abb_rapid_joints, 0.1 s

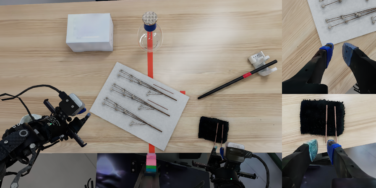R joints -55 32 -15 110 37 -31 0, 100 -208 59, 60 -13 -79, -21 -98 0, 13. L joints -1 -79 47 108 -50 -10 15, 212 194 119, 39 -41 -82, -72 -69 0, 15. Camera 146 -4 701, 20 5 -98, -1 -100 -6
T_ROB_R: MoveAbsJ [-55.2,31.9,-14.9,109.7,37.3,-31.2,-0.2], vmax, fine, tool0;
T_ROB_R: g_MoveTo 12.8;
T_ROB_L: MoveAbsJ [-0.6,-78.9,46.8,108.0,-50.2,-9.6,14.7], vmax, fine, tool0;
T_ROB_L: g_MoveTo 15.4;

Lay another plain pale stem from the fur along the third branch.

T_ROB_R: MoveAbsJ [-54.9,30.5,-13.9,108.4,36.5,-29.8,-0.3], vmax, fine, tool0;
T_ROB_R: g_MoveTo 12.6;
T_ROB_L: MoveAbsJ [-0.6,-78.9,46.8,107.9,-50.1,-9.5,14.6], vmax, fine, tool0;
T_ROB_L: g_MoveTo 14.6;
